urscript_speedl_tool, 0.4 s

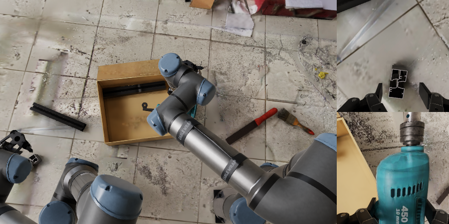R 147 936 294, 34 94 -9, 91 -35 -24, 79. L -521 976 50, 0 100 0, 75 0 -66, 65. Camera 1069, 6 97 25, 100 -6 0

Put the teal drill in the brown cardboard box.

speedl(in_tool([-0.052, -0.043, -0.012, 0.00, 0.06, -0.15]), a=5) # right
rq_move(145) # right
speedl(in_tool([0.000, 0.000, 0.000, 0.00, 0.00, 0.00]), a=5) # left
rq_move(64) # left
